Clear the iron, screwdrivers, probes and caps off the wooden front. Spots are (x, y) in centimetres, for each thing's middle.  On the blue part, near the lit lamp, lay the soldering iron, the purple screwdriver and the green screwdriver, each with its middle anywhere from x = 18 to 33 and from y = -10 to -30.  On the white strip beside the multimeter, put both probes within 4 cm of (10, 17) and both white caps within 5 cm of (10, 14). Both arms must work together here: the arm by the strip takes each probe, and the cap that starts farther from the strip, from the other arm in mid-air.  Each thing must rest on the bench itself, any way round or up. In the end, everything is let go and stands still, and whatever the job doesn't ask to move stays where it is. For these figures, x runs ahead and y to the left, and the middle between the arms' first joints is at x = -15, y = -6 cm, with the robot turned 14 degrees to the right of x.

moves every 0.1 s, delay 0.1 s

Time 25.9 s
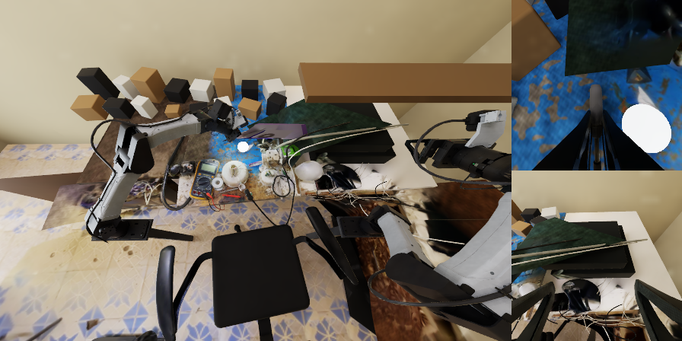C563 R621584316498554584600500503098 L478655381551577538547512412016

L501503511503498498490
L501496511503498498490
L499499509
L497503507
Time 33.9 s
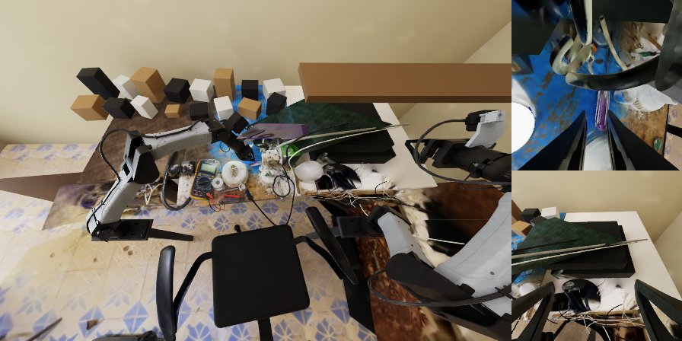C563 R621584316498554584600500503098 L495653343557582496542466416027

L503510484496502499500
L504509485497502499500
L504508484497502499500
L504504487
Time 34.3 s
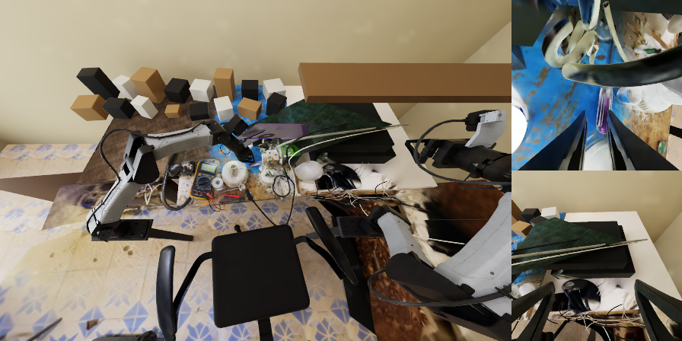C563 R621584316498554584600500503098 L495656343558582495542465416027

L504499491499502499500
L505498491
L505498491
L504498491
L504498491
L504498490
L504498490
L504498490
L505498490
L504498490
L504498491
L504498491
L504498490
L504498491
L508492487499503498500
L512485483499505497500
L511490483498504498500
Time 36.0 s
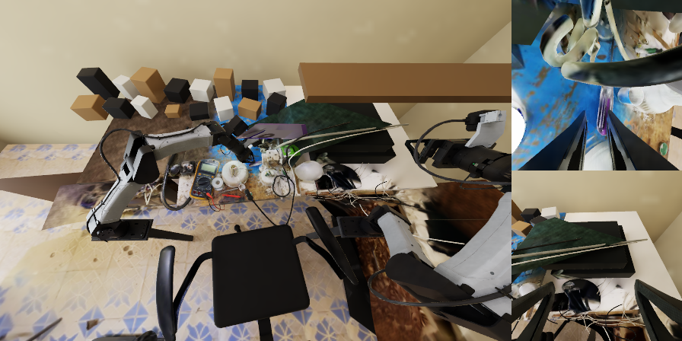C563 R621584316498554584600500503098 L495657342558582495542465416027

L509494486499504498500
L506502488498503499500
L503506489
L503507489
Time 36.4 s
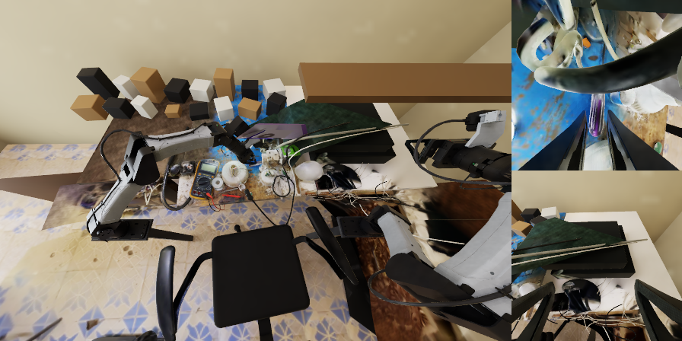C563 R621584316498554584600500503098 L497656340558581494540465416027

L503510489
L502513487497502501500
L502513487497501501500
L501515486497501501500
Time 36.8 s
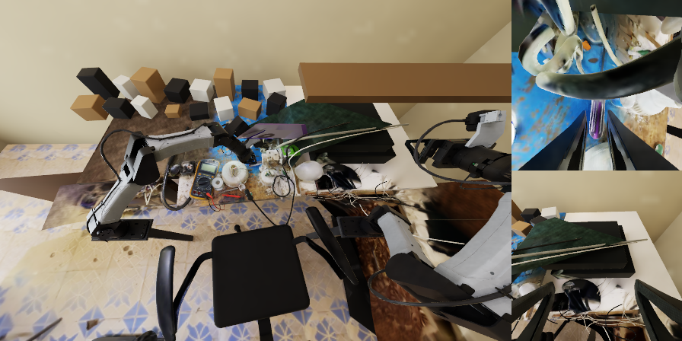C563 R621584316498554584600500503098 L497656341559580494540465415027

L500515489497501501500
L498511493498501502500
L499508495
L499508495
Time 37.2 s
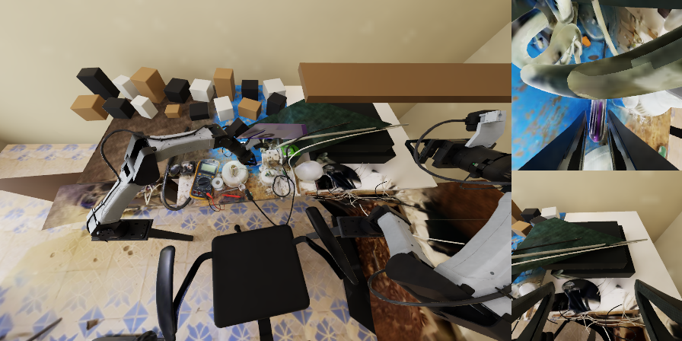C563 R621584316498554584600500503098 L497658340559581494540465415027

L499508495
L500507495
L500506495
L500506495
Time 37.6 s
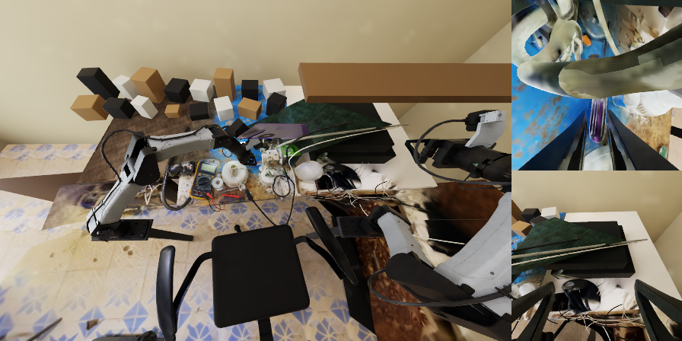C563 R621584316498554584600500503098 L497658340559581494540465416027

L500505495
L500505495
L500504496
L500504496
L500504496
L500503496
L500503496
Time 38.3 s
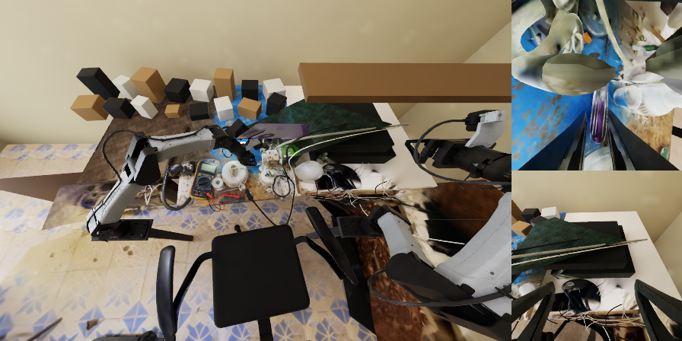C563 R621584316498554584600500503098 L497659340558581494540464416027

L500503496
L500503496
L500502496
L500502496
L500502496
L500503496
L500502496
L500503496
L501497495500500499500
L502492494501500498500
L502492494
L501491494
L501490496
L501489498
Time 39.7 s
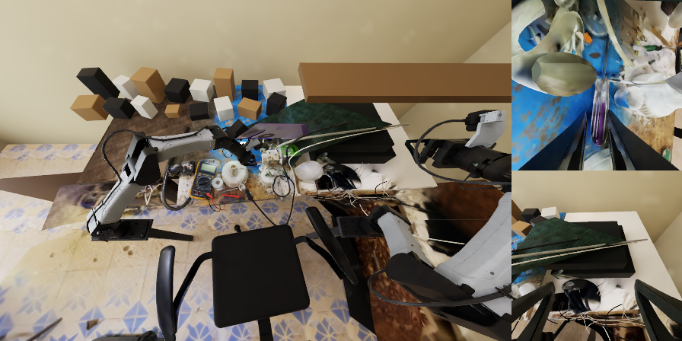C563 R621584316498554584600500503098 L497659340559581494540464416027

L501492497
L501494496
L500497496500500500500
L499500495499500501500
L499502494
L499502495
L499502495
L499502495
L499502495
L499502495
L499502495
L499502494
L499502495
L499502495
L499502495
L499502495
L499502495
L499502495
L499502495499500501473
L499502495499500501473
L498501497499500501484
L498501498500499502484
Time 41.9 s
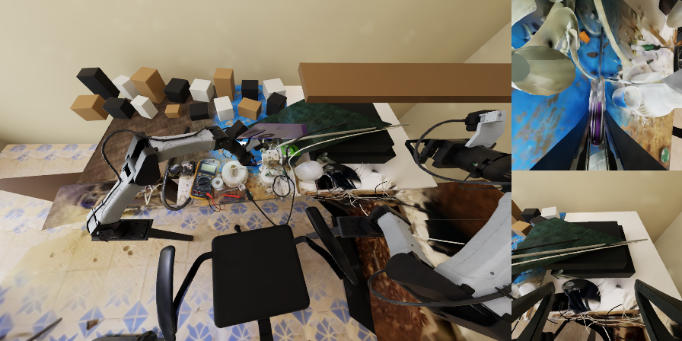C563 R621584316498554584600500503098 L498660339559580493539464416018

L498501498500499501484
L493504502499502503490
L488507505498504504490
L485503512500507503490
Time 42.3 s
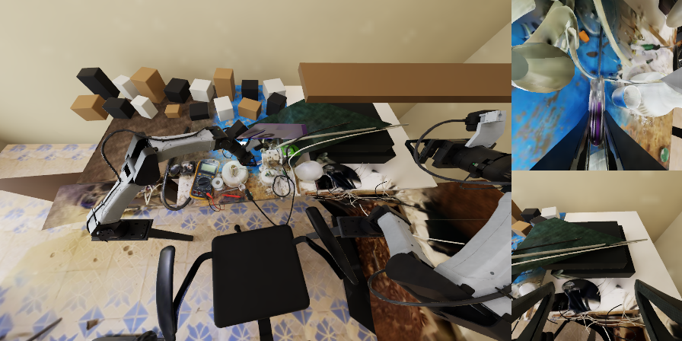C563 R621584316498554584600500503098 L497659339558581492539463416017

L485501519504509502490
L481492523507512500490
L478482525510514498490
L473486521511517499490
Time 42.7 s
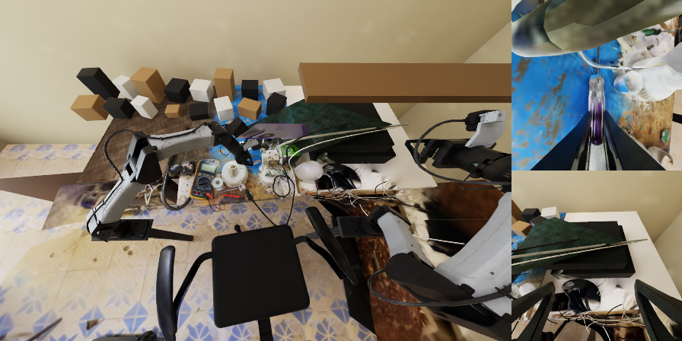C563 R621584316498554584600500503098 L492659340554583487533466412017

L470489516512519500490
L466488517515520501490
L461488518518521502490
L458487522520521501490
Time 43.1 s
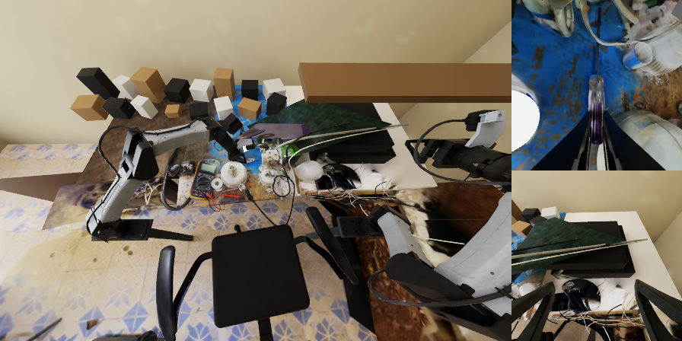C563 R621584316498554584600500503098 L484659343550585486517474405017

L457487525522521500490
L459486528522518498490
L463485529521516497490
L470488528518513497490
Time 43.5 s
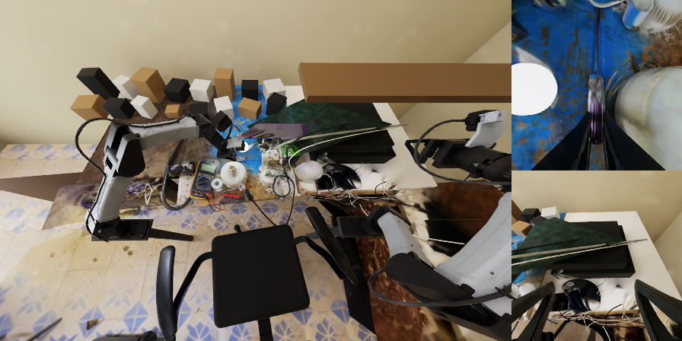C563 R621584316498554584600500503098 L472659347547588490499490401017

L475490526517510496490
L483496520512507497490
L486502514508504499490
L489505512505502501490
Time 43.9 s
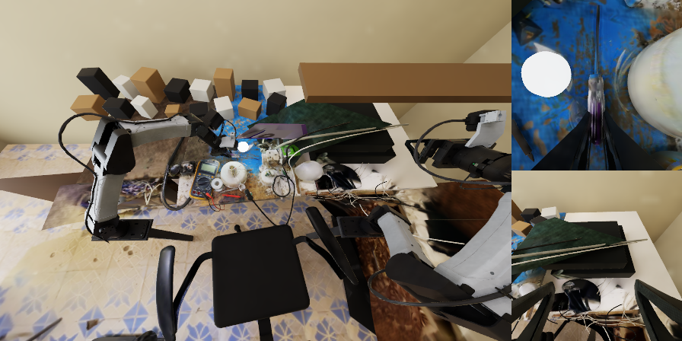C563 R621584316498554584600500503098 L467659351550586496489502401016

L488508512503500501490
L488510512503500502490
L492505513503499501490
L495501513503499500490
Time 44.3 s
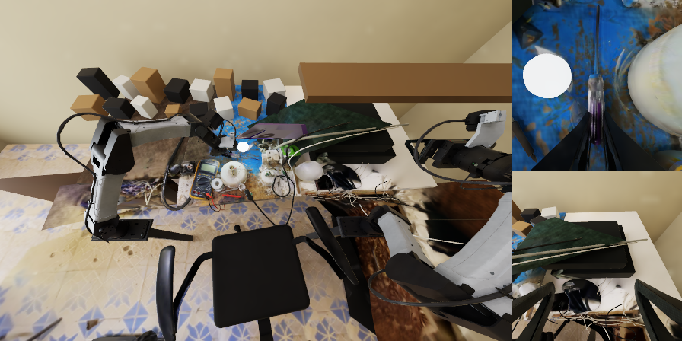C563 R621584316498554584600500503098 L467659351551586496486504401016

L495501513503499500490
L495501514503499500490
L495501513503499500490
L495501513503499500490
L495501513503499500490
L495501513503499500490
L495501513503499500490
L495501511
L497501508
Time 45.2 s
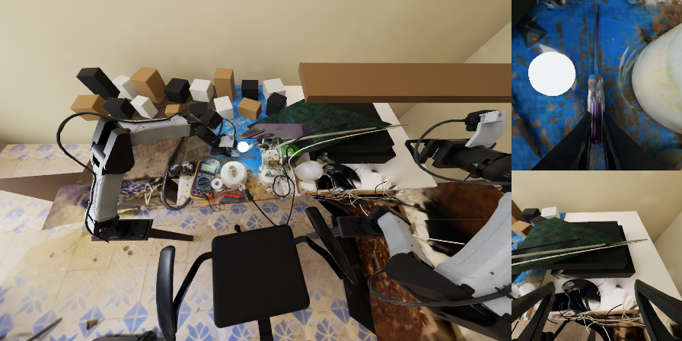C563 R621584316498554584600500503098 L466659353551586498487506401016

L499501505
L500501504
L500501504
L500501504
L500501504
L500501504
L500501503
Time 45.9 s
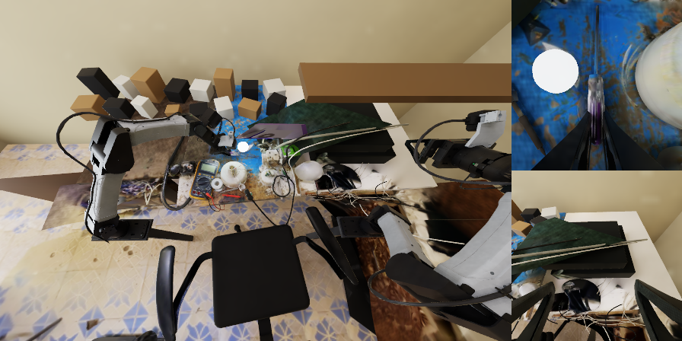C563 R621584316498554584600500503098 L466659354551586499487507401016

L500501502
hold
hold
L500501501500500500514
L500501501500500500514
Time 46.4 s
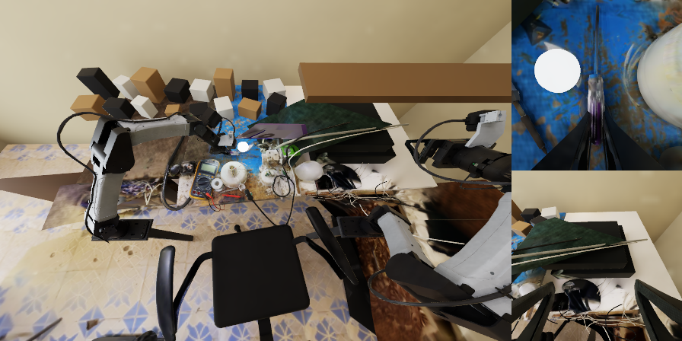C563 R621584316498554584600500503098 L466659355551586499487507401017

L500501500500500500511
L502496500
L503495499
L503495499
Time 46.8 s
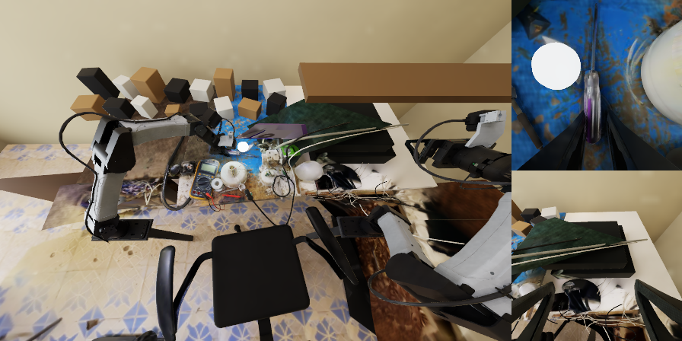C563 R621584316498554584600500503098 L465660355550586499488507401028

L503482500501501498500
L503469502502501497500
L502459502503501497500
L501451502504501496500
L500451487505505499500
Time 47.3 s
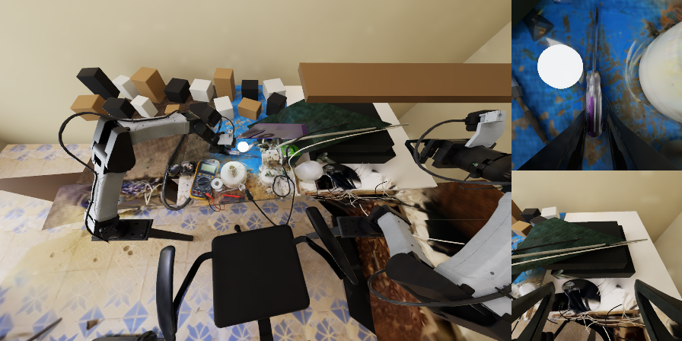C563 R621584316498554584600500503098 L464658355549587499487506401028

L501448474506509501500
L504452476507509500500
L503454468510513502500
L500459456510517505500
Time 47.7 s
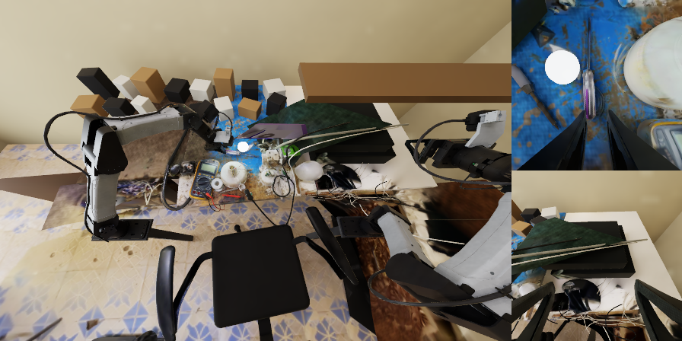C563 R621584316498554584600500503098 L462648352546589500481510402028

L496462448511520508505
L496462449513521507505
L496470462511515505500
L494475461510515506500
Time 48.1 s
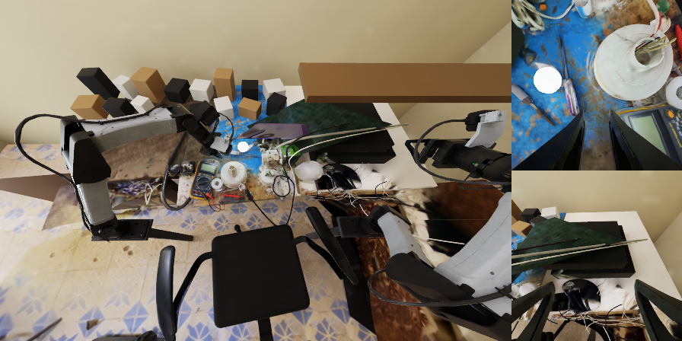C563 R621584316498554584600500503098 L461641339538593501462517409033

L492478457510516508500
L494481461508514506500
L496478459510515506500
L494479456511516507500
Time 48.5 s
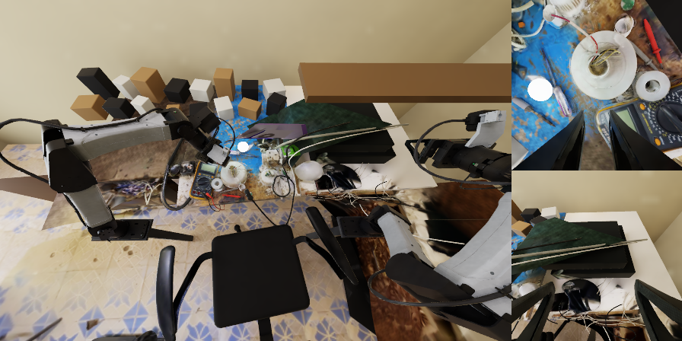C563 R621584316498554584600500503098 L460638330531595504449520416033

L494482463508513505500
L498485461509515506505
L499488459510516508505
L506496454511518510500
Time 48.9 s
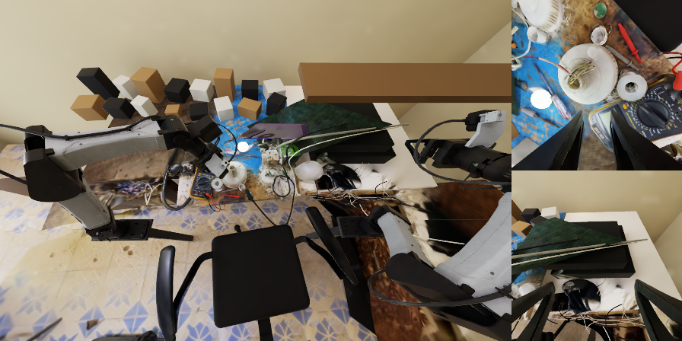C563 R621584316498554584600500503098 L460636321525597508437523426036

L513500454512520510500
L507499469509513507500
L508504474509513508500
L513509473509514510500
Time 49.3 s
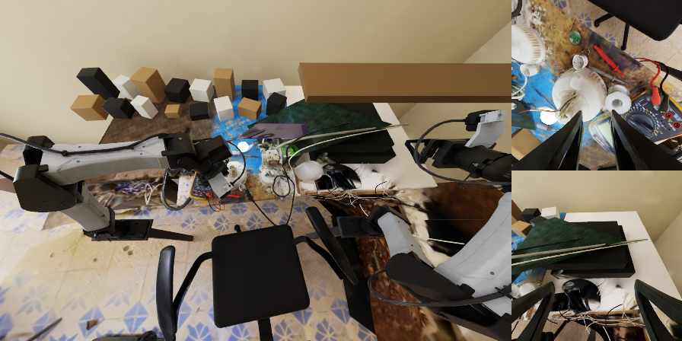C563 R621584316498554584600500503098 L465637309519597515423524441037

L520518472510517512505
L526522474511518512505
L517513484509513508500
L516512497507510507500
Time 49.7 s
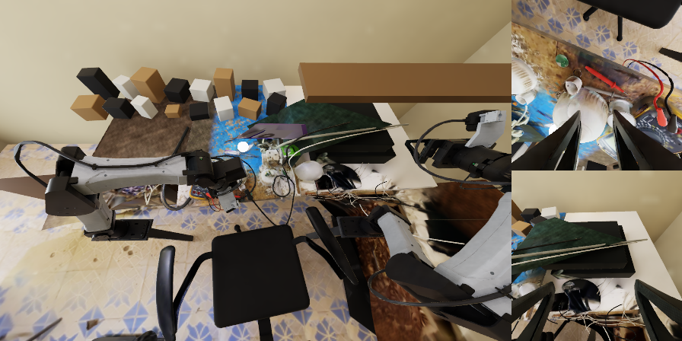C563 R621584316498554584600500503098 L471645301509597521412518457041

L518510504506507506500
L517509504505506504500
L514508503503504504500
L514502502502503502500
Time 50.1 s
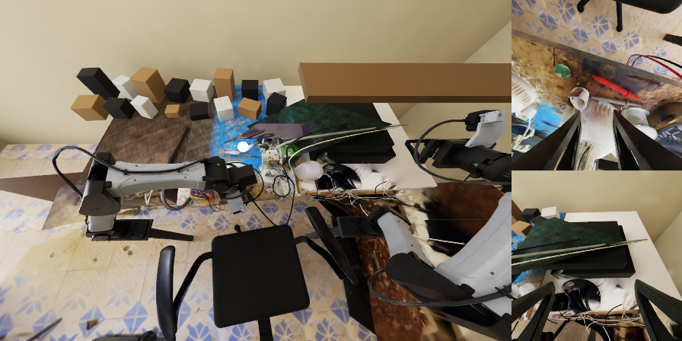C563 R621584316498554584600500503098 L476652304504597526408514463041

L517498503
L510497500
L508497499
L507496499
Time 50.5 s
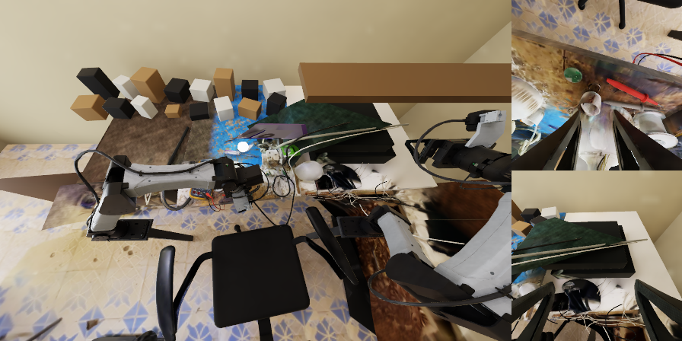C563 R621584316498554584600500503098 L481653306504596527407513465041

L509496499
L507497499
L505497499
L500498497499500501500
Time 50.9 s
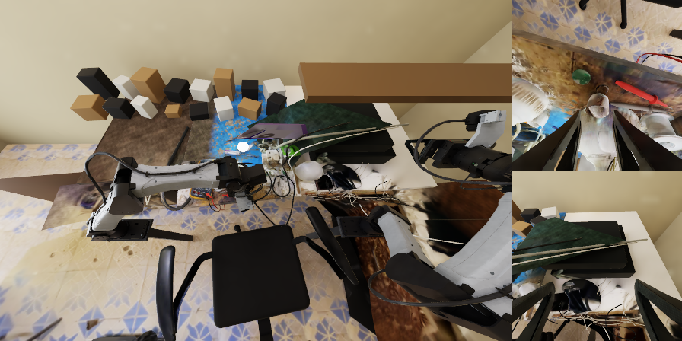C563 R621584316498554584600500503098 L484654307504596527407514466041

L496498496
L496497496
L496497496
L496497495
L496497495
L497497496
L497497496
L497497496
L497497496
L497497496
L497497496
L497497496
L497497496
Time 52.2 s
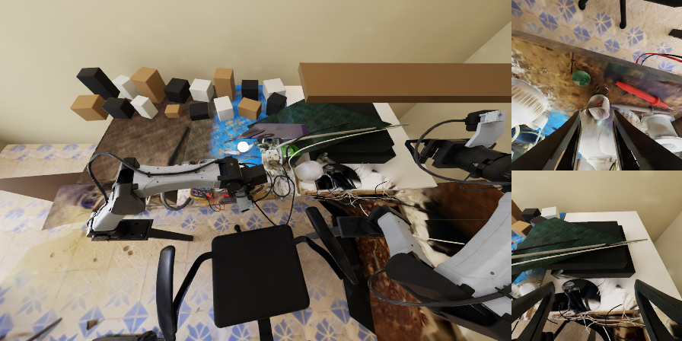C563 R621584316498554584600500503098 L484654307503596527407512466041

L499496497
L500494498
L501493498
L501493498
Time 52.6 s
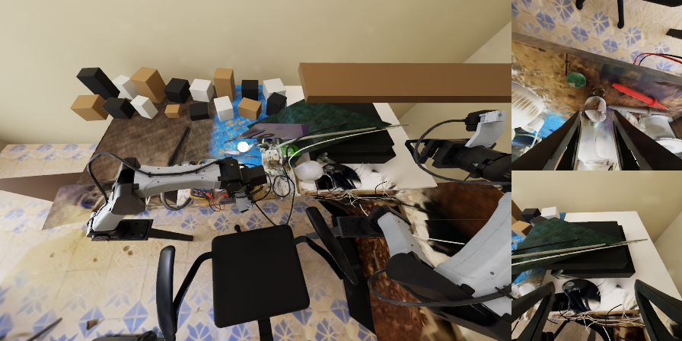C563 R621584316498554584600500503098 L483655306502596527407511466041

L503496500500499498500
L506499503
L504503504
L503505504
L500508504500499500500
L498510505
L499510506
L499511506
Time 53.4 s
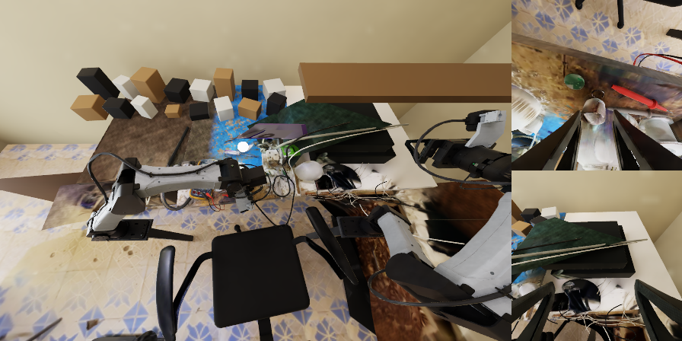C563 R621584316498554584600500503098 L482657306501596527407511465041

L502506506
L504503505
L505503504
L505503504
L506503505
L506503505
L506503505
L506503504
L506503505
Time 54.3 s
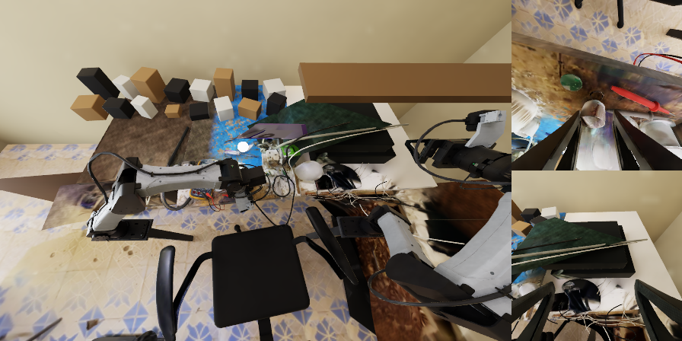C563 R621584316498554584600500503098 L482658307501596527407511465041

L504503504
L503504504
L503504503
L503504503
L503504503
L503504503
L503504503
L503504503
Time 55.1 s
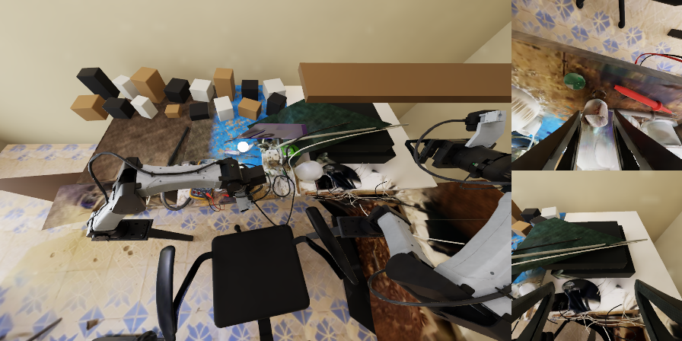C563 R621584316498554584600500503098 L483657307502596527407512465041

L502504503
L502503502
L502502502
L502502502
L502502502
L502502502
L502502502
L502502502
L502503502
L502503502
L502502502
L502505504
L503507505500500499500
L502505504500500499495
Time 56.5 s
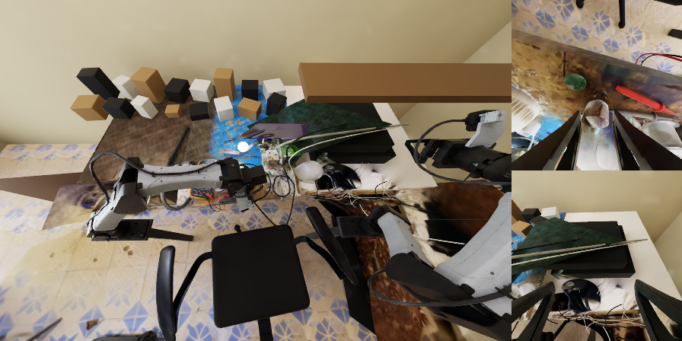C563 R621584316498554584600500503098 L483658308502596527407512465041

L501502502500500499495
L500502501500501500461
L500502500500501500463
L500502500500501500473
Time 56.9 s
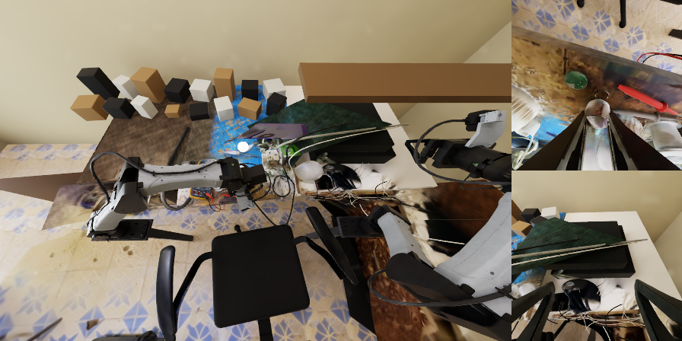C563 R621584316498554584600500503098 L483658308502596527407512464029

L500502500500501500473
L500502500500501500473
L500502500
L500502500
L499503500
L499503500
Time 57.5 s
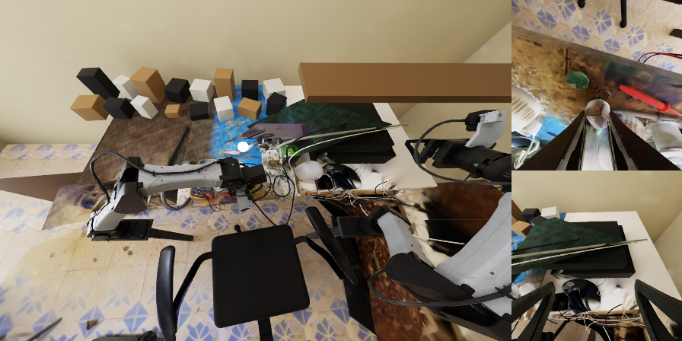C563 R621584316498554584600500503098 L484658308503596527407513465029

L499503500
L498503500
L499503500
L498503500
L498502500
L498503500
L498502500
L498502500
L498502500
R495504499499499500500 L497492493
R491508498499498500500 L497481487500500499490
R485511496498496501500 L498479484499500497490
R482514495498496501500 L497477483498500495490
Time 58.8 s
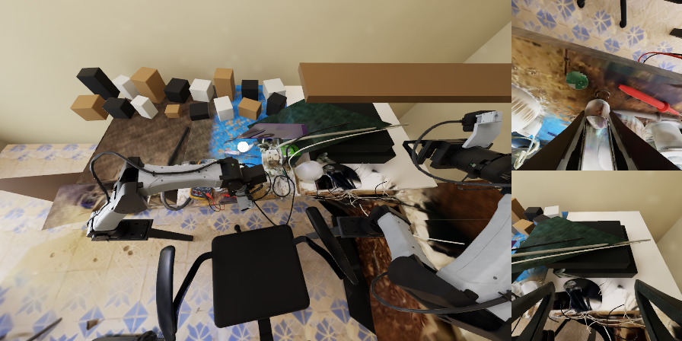C563 R618585316495554584600500506098 L483658308502596527407512465029

R475516495498494501492 L497475481497500493490
R472518493497494501492 L496475480497500493490
R471521492496495501491 L494476482497499493490
R472522492495497501495 L493477483497499493490
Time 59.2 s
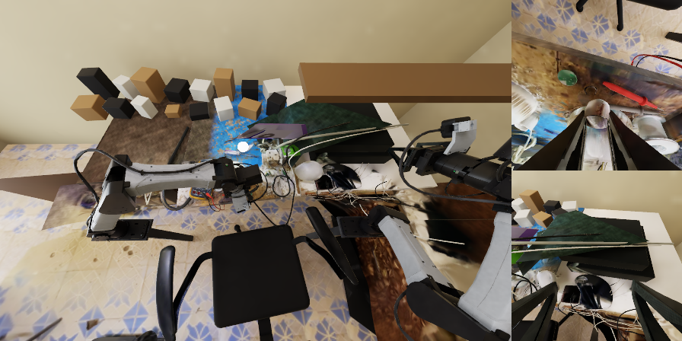C563 R606589314482554582598500522090 L480655305504597525407513464029

R483519495496502501500 L494479485498499493490
R487519497496506500494 L493479485498498494490
R486520499497506500494 L491479485497498494490
R484519500498505500500 L491479485497498494490
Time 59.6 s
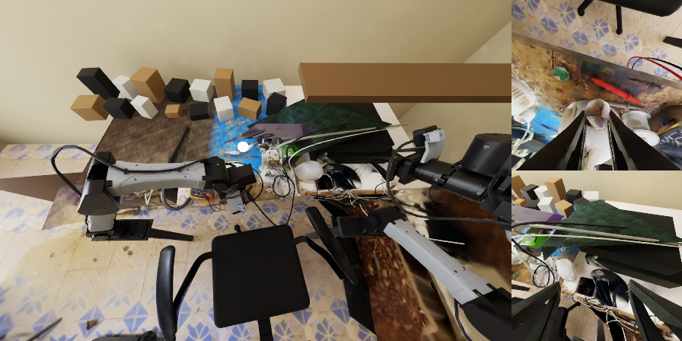C563 R593595310468558575592502538083 L476652303506597523408515463029

R485518502499506500494 L488476486497496493490
R481517502499504500494 L486474487497494493490
R479518502498503499500 L485474488497493493490
R476519501498501499494 L482473491496490494490
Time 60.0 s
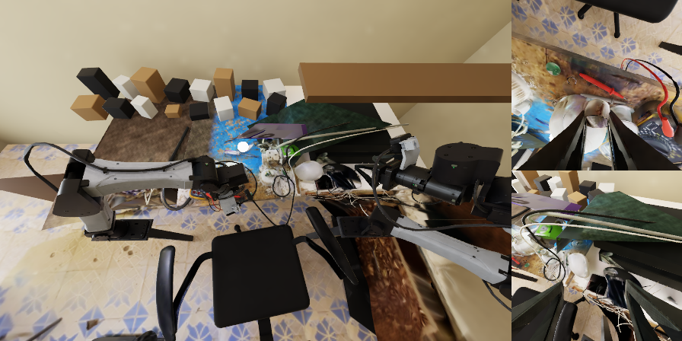C563 R583600307462561570589504545076 L470648300508597521410516459029

R473519499499499500494 L477473493495487495490
R475518499499498500500 L477475494495487496490
R473519497498497500494 L475476498495485497490
R470520496498495500494 L475477501496483497490
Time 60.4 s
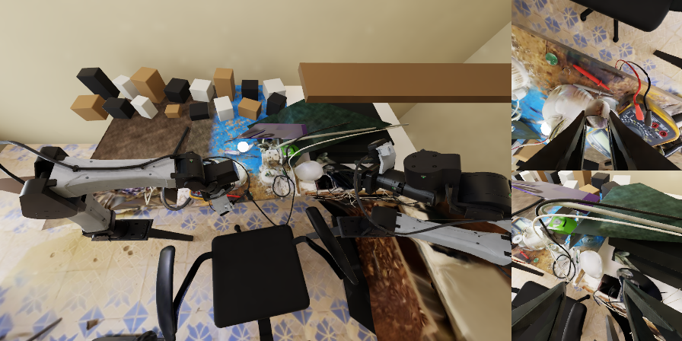C563 R572605306457562565585506552069 L464641299509598519415518450029

R470521494498493500500 L475479501496483498490
R470523493498492499494 L473481502496482497490
R467523492498490498494 L471482504496482497490
R469522492497490498500 L472484504496483497490
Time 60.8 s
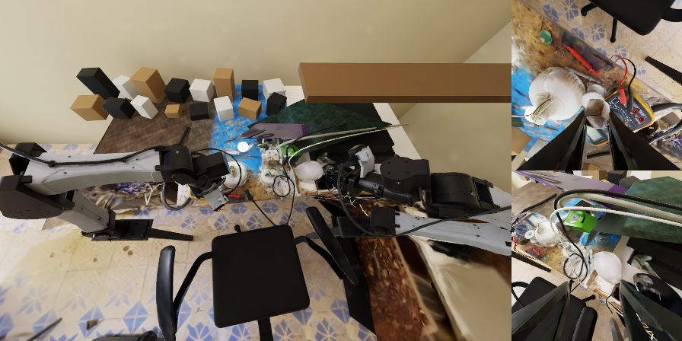C563 R561610304449562560580508559061 L457637300506598517424516437029

R469523491497490497494 L471485505496483497490
R467524489497488498494 L468487504496483498490
R469522490498489498500 L469488504496484498490
R469524489498488497494 L469488504496484497490
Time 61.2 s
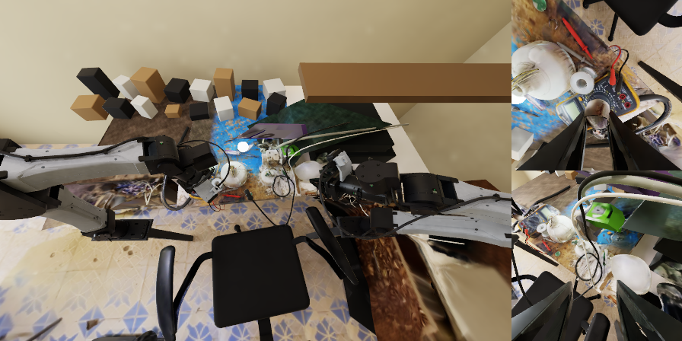C563 R548616302443564552573510567054 L447634303504599515435514425029

R467524489498487497494 L467489504496483497490
R470524490498488497500 L467490503496484498490
R468521491498487498494 L469493504496484497490
R464516492498487500494 L469496505496484496490
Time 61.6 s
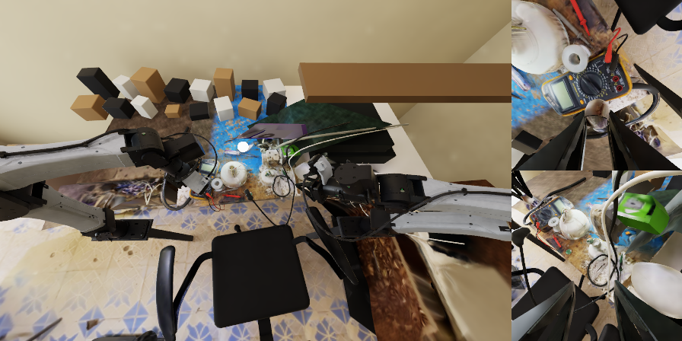C563 R537622300438565544565512575047 L437632307503599513448513415029

R463512492499487500500 L470498505497485496490
R463513495499487500493 L472501505497485496490
R459511498499486502493 L475505505497484495490
R462508499499487503500 L478507505497485496490
